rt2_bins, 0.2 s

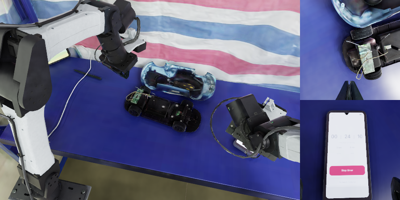R 270 -239 76, 56 -31 -77, -46 -89 2, 98. L 369 185 132, 13 -16 -98, -44 -89 9, 3. Camera -121 9 698, 58 11 -81, 20 -98 1

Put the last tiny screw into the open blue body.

0 128 128 128 128 128 128 1 138 110 128 125 125 139 255
